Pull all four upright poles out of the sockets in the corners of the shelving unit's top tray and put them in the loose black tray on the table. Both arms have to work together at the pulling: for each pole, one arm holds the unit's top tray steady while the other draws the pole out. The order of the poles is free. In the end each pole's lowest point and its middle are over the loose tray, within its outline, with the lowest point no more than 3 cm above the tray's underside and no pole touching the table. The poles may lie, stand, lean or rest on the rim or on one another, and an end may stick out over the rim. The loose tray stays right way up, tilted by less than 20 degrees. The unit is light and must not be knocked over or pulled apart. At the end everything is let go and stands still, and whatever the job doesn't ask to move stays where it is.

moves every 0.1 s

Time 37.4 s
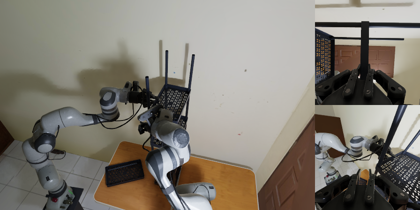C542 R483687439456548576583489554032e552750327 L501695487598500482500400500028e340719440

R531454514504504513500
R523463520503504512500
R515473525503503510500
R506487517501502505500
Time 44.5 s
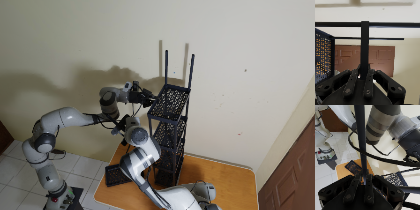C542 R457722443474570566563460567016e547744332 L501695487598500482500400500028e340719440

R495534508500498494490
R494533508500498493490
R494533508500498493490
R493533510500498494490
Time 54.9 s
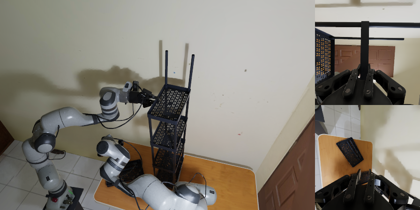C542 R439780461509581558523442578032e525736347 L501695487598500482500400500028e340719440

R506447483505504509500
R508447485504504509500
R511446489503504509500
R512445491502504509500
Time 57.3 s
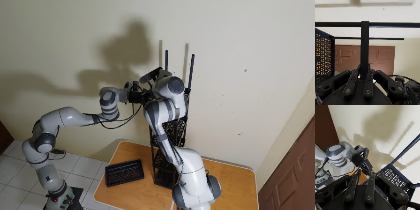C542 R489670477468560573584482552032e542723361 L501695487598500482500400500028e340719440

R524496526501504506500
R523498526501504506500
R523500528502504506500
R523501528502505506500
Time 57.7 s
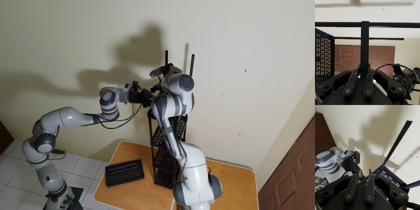C542 R499668488467555577588488546032e543722362 L501695487598500482500400500028e340719440

R523503528502504505500
R523503528502504505500
R522503529502504506500
R520504528502504505500
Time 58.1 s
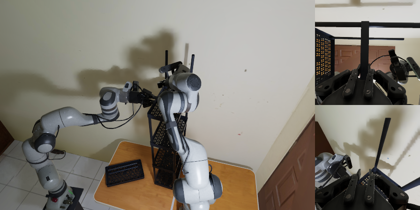C542 R509669499468550580591494540032e543722364 L501695487598500482500400500028e340719440

R517504525502504504500
R512503519501503503500
R508504515500502503500e506498504
R506504514e506498504
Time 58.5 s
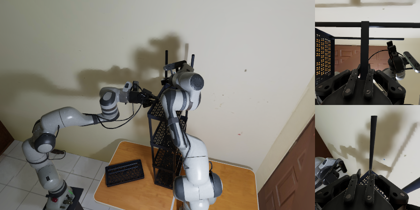C542 R513669506469547582593498537032e544721365 L501695487598500482500400500028e340719440

R505505514501501501500
R505504511
R504504508500501501500
R503504507
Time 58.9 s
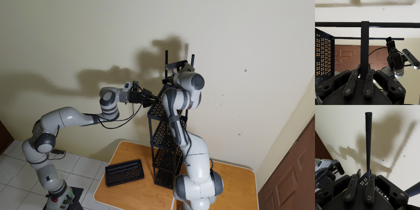C542 R515670510469546583593499536032e545721367 L501695487598500482500400500028e340719440

R503503509500501501500
R503503509
R503503508500501501500
R502503506
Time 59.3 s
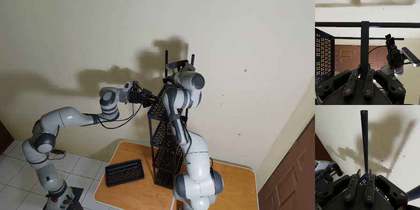C542 R516671513469546584594499535032e545720368 L501695487598500482500400500028e340719440

R501502503
R501502502
R501502501
R501502501
R501502501
R501502501
R501502501
R500502501
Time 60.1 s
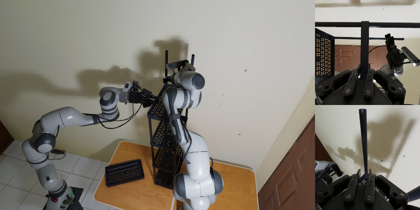C542 R516671513469546583594500535032e545720368 L501695487598500482500400500028e340719440

hold
hold
hold
R497505509500500500518
R495509516500500500518
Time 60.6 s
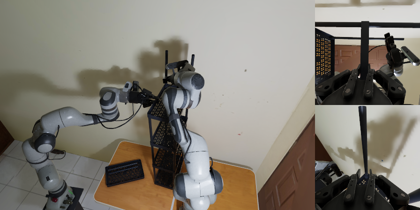C542 R515673515469546583594500535040e545720369 L501695487598500482500400500028e340719440

R494509519500500500515
R496506514500500500505
R497504509
R498504508
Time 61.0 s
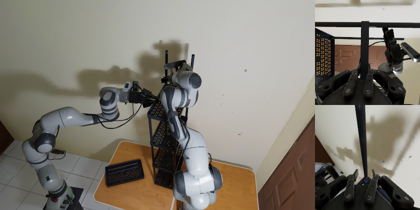C542 R514675520469546583594500535050e545719371 L501695487598500482500400500028e340719440

R498504509
R499502505
R498502505
R498502506
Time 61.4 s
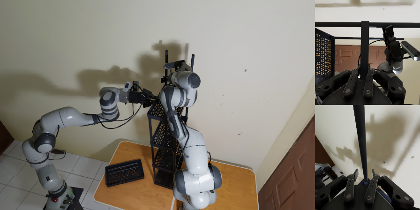C542 R513677522469546583594500535050e545719372 L501695487598500482500400500028e340719440

R498503508
R499503506
R500501503
hold
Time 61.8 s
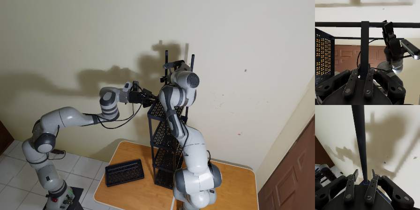C542 R512677524469546583594500535050e545718374 L501695487598500482500400500028e339719440

hold
hold
R500500501500501500460 L500505500
R500500500500501500460 L500511500
R500500500500500500460 L500516500
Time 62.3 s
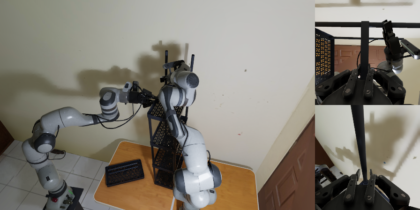C542 R512677524469546584594500534031e544718374 L500695487598499482499400500028e339719440

R500500500500500500463 L501520499
R500500500500500500474 L502522499
R502499500500500500483 L502525499
R502494500500500500484 L503525499501500503490
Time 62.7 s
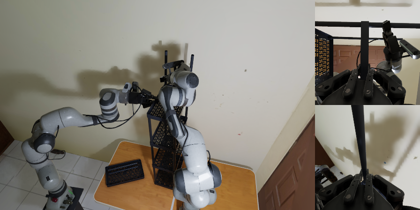C542 R512677524469546583594500535016e544718374 L500695487598497482497400501028e339719440

R502488500500500500484 L503525499501500504490
R502480500 L503525499501500504490
R502473500 L503525499501500504490
R502470501503501501490 L503526499501500504490
